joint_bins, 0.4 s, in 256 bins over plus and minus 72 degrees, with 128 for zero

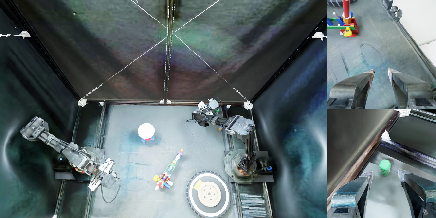R joints -43 24 20 -56 79 138, 356 -334 66, 44 -73 -52, -86 -51 -2, 41. L joints -31 -43 43 1 57 0, -120 252 223, -27 -47 -84, -86 52 -1, 22. Camera -213 27 1238, 44 -1 -90, 1 -100 2

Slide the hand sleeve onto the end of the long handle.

128 128 128 128 128 128 164 128 128 128 128 128 128 90
